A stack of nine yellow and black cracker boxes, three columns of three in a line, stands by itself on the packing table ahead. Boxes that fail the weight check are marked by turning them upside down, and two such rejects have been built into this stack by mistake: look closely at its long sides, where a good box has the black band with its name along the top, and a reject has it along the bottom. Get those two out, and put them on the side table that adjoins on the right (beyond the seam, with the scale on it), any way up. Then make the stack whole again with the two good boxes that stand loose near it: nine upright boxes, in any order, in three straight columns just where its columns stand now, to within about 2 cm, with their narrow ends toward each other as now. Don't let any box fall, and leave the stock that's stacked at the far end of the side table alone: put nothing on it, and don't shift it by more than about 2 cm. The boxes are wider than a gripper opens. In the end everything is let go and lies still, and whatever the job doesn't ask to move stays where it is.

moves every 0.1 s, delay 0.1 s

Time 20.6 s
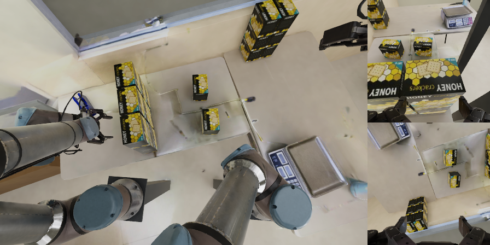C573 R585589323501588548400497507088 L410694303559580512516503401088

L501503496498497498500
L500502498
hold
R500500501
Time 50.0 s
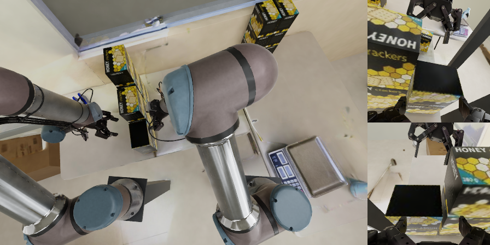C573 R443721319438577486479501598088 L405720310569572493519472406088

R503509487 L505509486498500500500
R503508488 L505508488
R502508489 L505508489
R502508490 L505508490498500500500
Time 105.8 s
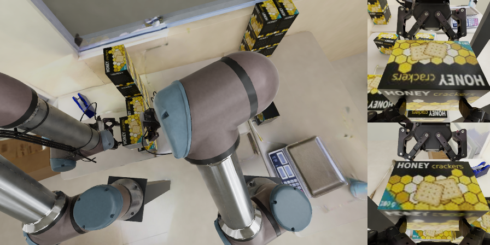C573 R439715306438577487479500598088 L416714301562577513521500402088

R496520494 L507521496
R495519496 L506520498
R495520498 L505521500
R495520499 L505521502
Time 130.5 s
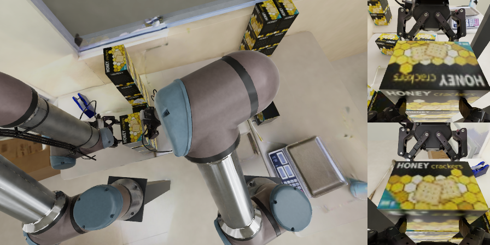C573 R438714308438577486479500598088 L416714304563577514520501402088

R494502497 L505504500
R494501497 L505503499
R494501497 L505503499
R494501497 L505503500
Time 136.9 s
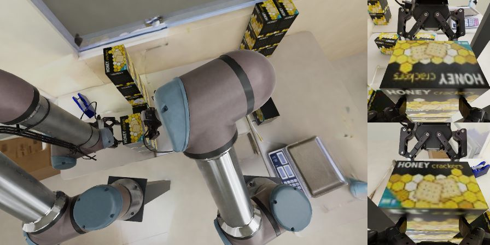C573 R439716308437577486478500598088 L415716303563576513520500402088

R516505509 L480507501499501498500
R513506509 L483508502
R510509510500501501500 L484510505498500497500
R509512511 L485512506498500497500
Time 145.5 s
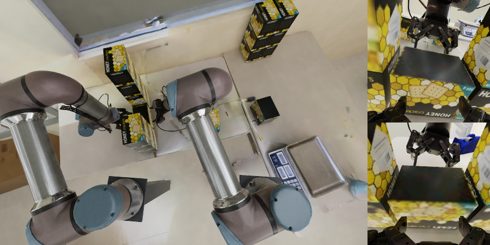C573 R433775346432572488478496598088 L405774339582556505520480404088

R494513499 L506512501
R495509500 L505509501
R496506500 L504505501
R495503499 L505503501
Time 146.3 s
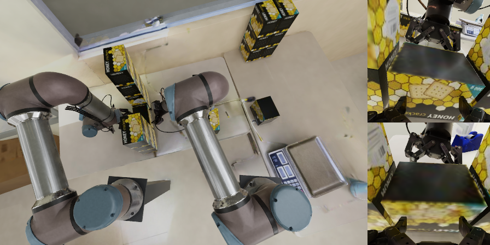C573 R431778346432572488478496598088 L408778340582556505520480404088

R493500499 L508500501
R494499499 L506499500
R495498498 L506498500
R495495498 L506495499
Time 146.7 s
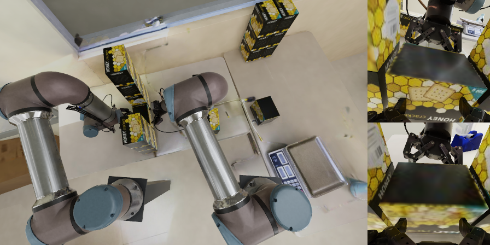C573 R430779346432572488479497598088 L409778341582557506520480404088

R495491498 L505492499
R495487498 L505488499
R494484499 L505484500
R495481499 L505482500
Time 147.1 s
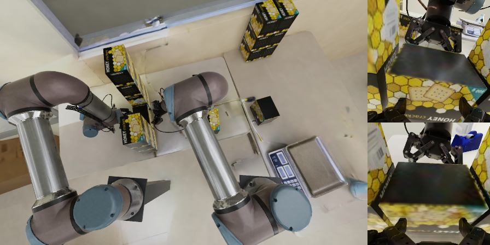C573 R430778346432572488479497598088 L409777340582557505520480404088

R495480499 L505481500
R495483499 L505485500
R495487499 L506489500
R495491499 L506493500
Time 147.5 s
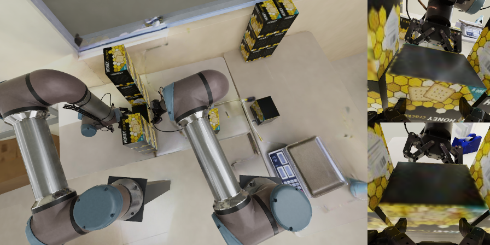C573 R430774346432573488479497598088 L409773340582557505520480404088

R495493499 L506495500
R495494499 L505496500
R495495499 L505497500
R494496499 L505497501
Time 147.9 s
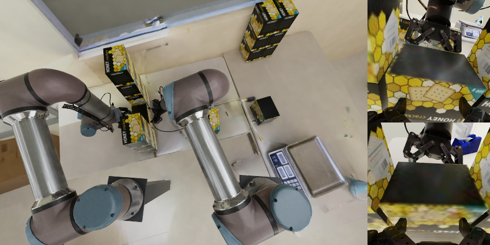C573 R430773345432573488479497598088 L409772340582557505520480404088

R495496499 L505498501
R495496499 L505498501
R495496499 L505498501
R494496500 L505498501
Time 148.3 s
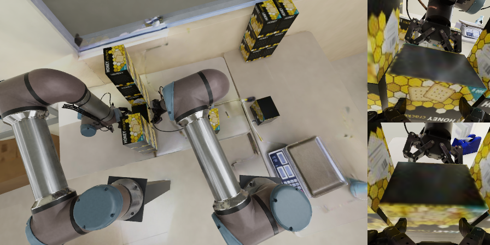C573 R430773345432573488479497598088 L409772340582557505520480404088

R494496500 L505498501
R494496500 L505498501
R494497499 L505498500
R495497499 L505498500
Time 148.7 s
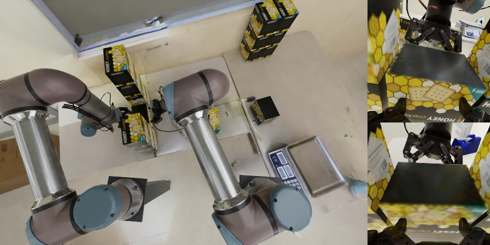C573 R430773346432573488479497598088 L409772340582557505520480404088

R495497499 L505498500
R494497499 L505498500
R494496500 L505498501
R494497500 L505498501
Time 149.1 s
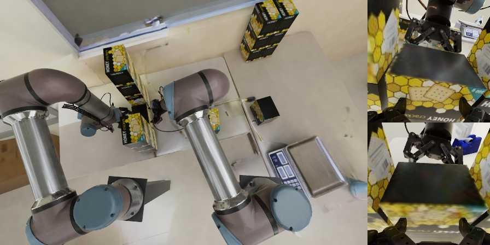C573 R430773345432573488479497598088 L409772340582557505520480404088

R494497499 L505498500
R495497499 L505498500
R495497499 L505498500
R494491499 L504492500
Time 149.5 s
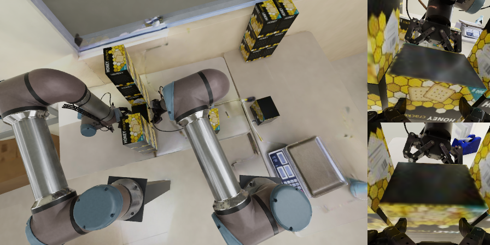C573 R430773346432573488479497598088 L409772340582557505520480404088

R493484500 L504486501
R493479500 L503480501
R493475499 L503476501
R493472498 L503474500
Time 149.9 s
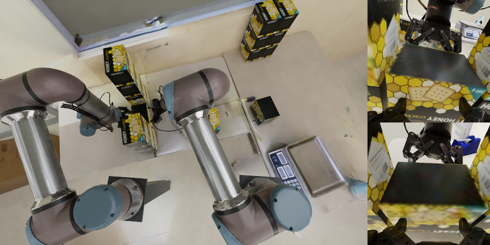C573 R430771346432573488479497598088 L409770340582557505520480404088

R492472498 L503474500499501499500
R492471498 L503473500
R492475498 L503477500
R493475497 L503476500
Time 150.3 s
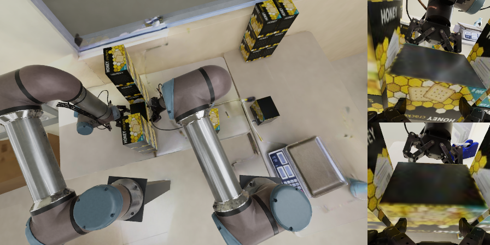C573 R430765346432573488479497598088 L408764340582557505520480404088

R493474497 L503476499
R492473498501500501500 L503475500
R492473498 L503474500
R493472498 L503473500
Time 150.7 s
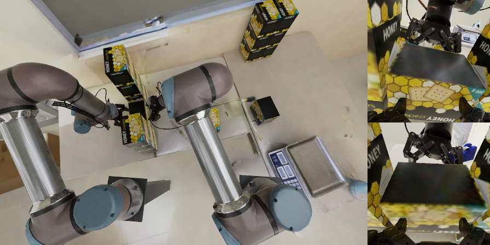C573 R429760346432573488479497598088 L408759340582557504519479404088

R492471498 L503473500
R492471498 L503473500
R493473498 L503474500
R493472497 L503474500
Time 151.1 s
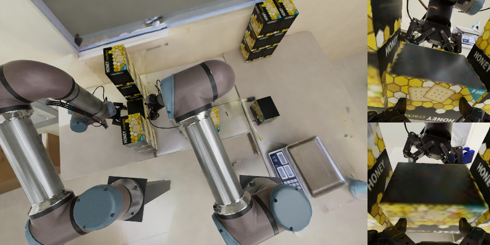C573 R429754346432573489480496598088 L407753340582557504519479404088

R493472497 L503474500
R493472498 L504473500
R493472498 L504473500
R493472497 L504473500
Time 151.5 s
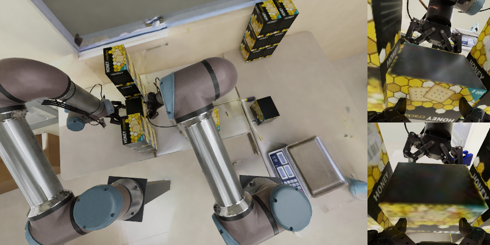C573 R428748346432573489480496598088 L407747340582557504519479404088

R493471497 L504473500
R493471498 L504473500
R493472498 L504473500
R493477497 L504479500
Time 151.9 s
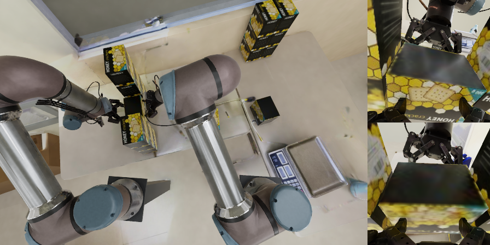C573 R428742346432573489480496598088 L407741340582557504519479404088

R493477497 L504479500
R493477498 L504478500
R494475498 L504476500
R494473497 L504474500
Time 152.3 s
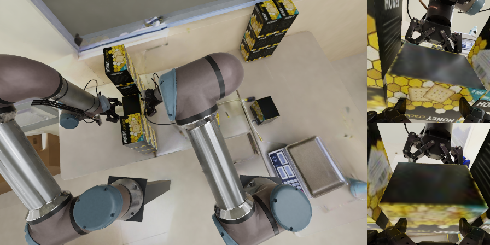C573 R428738346432573489480496598088 L407737340582557504519479404088

R494472497 L504474500
R494472498 L504473500
R494472498 L504473500
R494472497 L504473500
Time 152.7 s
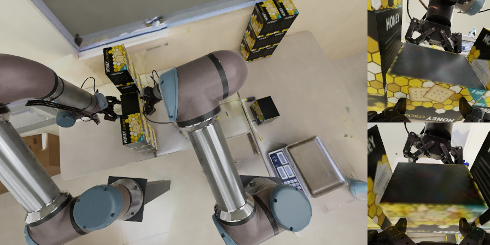C573 R428732346432573489480496598088 L406731340582557504519479404088

R494471497 L505473500500501500500
R494471498 L505473500
R494471498 L505473500
R495471497 L505473500
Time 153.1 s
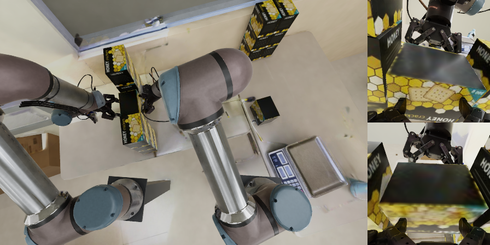C573 R428726346432573489480496598088 L406725340582557504519479404088

R495471497 L506473500
R495471497 L506473500
R495472498 L506473500500500500500
R495474498 L506475500
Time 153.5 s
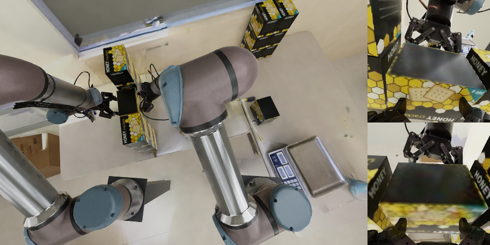C573 R428720346432573489480496598088 L406719340582557504519479404088

R495474497 L506475500
R496473498500498501500 L506475500500500500500
R496473498 L507474500
R496472498 L507473500
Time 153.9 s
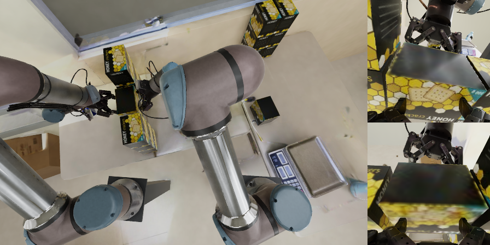C573 R428714346432573489480496598088 L406713340582557504519479404088

R496472498 L507473500500499501500
R497471498 L507473500
R497471498 L508473500
R497473498 L508474500
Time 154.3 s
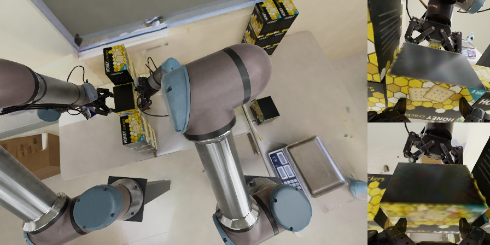C573 R428708346432573488479496598088 L406707340581558505520479404088

R497473498500498501500 L508474500
R498473498 L509474500
R498473498 L509474500
R498473498 L510474501500499500500
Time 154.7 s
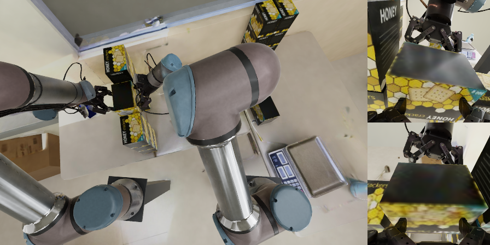C573 R428702346432572488478496598088 L407702340581558505521479404088

R498473498 L510474501
R499472498500498501500 L510473500
R499472498 L510473500
R499472498 L510473500500499500500
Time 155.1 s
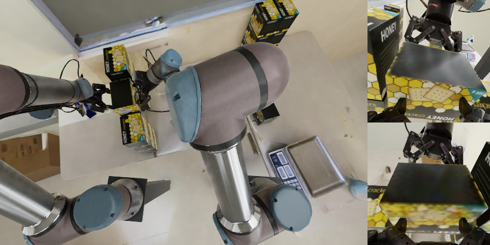C573 R429697346432572487478496597088 L408696340581559506522479405088

R498477498 L510478501
R500477498 L511478501
R501476498500498501500 L512478500500499500500
R502476498 L513477501
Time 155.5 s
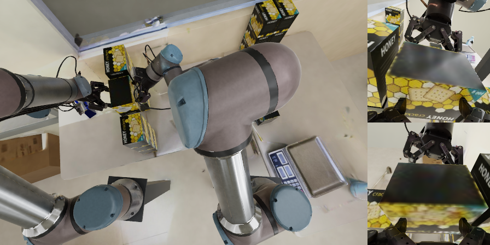C573 R430692346432572487477496597088 L408691340580559506522479405088

R503474498 L514475500
R503473498500498501500 L515474500500499500500
R504473497 L515474500
R505474498500498501500 L516475501
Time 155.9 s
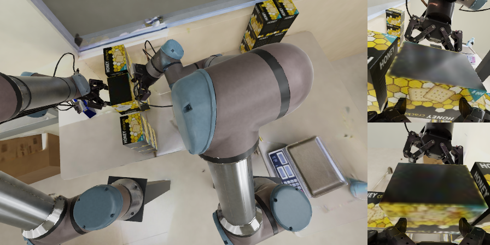C573 R431686347433572486476496597088 L410686340580560507523479405088

R505474498 L516475501500499501500
R507475498500497501500 L519477501
R510477498 L522479501
R513480499 L525481502
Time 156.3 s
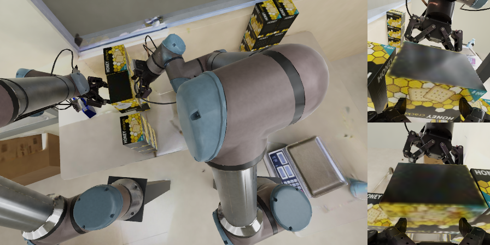C573 R434681347433573485475496597088 L412680340579560508525479405088

R515481499 L526482502500499501500
R516482499500498501500 L527483502
R517483499 L529483502
R517483499500498501500 L529483502500499501500
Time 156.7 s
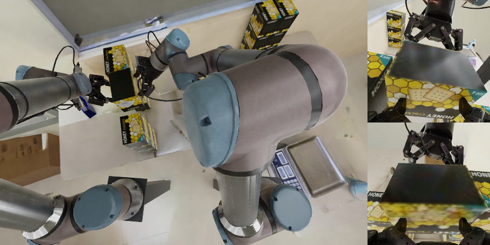C573 R438677347433573484473496596088 L416676340579561508526479406088

R514485499 L525485502
R515488499 L526489503
R517493500 L529493504
R518496500500498501500 L530496504
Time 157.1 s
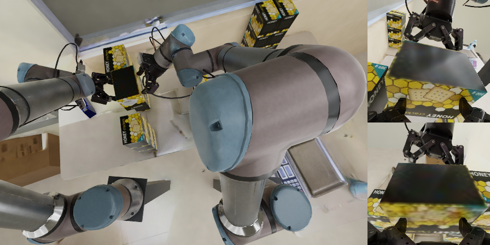C573 R442674348433573484473496596088 L421674340578562509527479406088

R519497500 L531498504500500500500
R521498501 L533499505
R522499501 L533499505
R521499501 L532499504500499500500
